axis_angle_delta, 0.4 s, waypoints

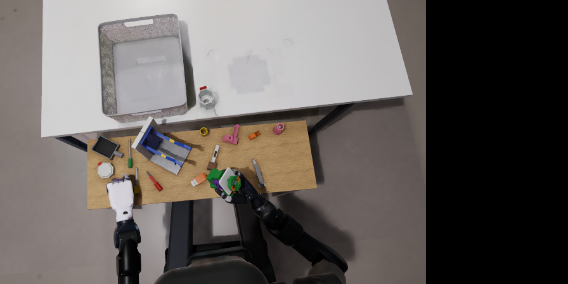R 281 -41 166, -4 75 66, 96 -15 23, 17, tips -54 92 159, -59 132 171, -48 91 112, -66 101 104, -85 106 97. L 369 284 -55, 54 29 -79, 84 -25 49, 13, tips -5 99 162, -6 141 168, 13 109 112, 26 107 111, 47 108 113. Camera 208 -24 1061, 22 -3 -97, -16 -99 -1

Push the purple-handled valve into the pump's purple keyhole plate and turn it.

right position: 0.0 0.0 0.0; gripper: 0.0; thumb: 0.0 0.0 0.0; index: 0.0 -0.1 0.0; middle: 0.0 0.0 0.0
left position: -0.3 -2.7 4.2; rotation: -0.56 -0.35 -0.75 7.5; gripper: 0.0
